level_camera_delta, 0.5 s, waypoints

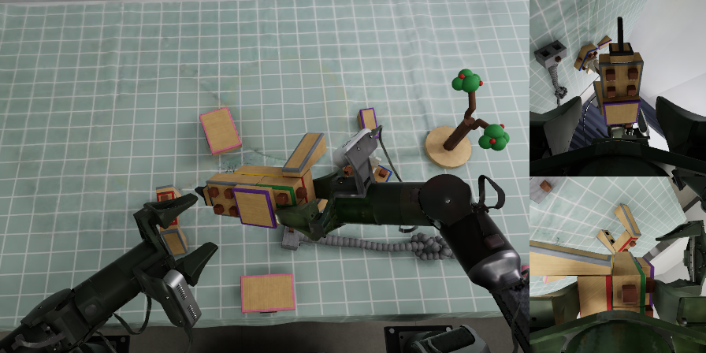R 47 634 219, -82 54 20, -51 -51 -69, 74. L -99 652 186, 71 27 65, -25 -76 59, 87. Camera 856, 0 93 38, 100 0 0

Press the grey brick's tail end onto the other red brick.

R497484481509493503458 L502501503499500499501
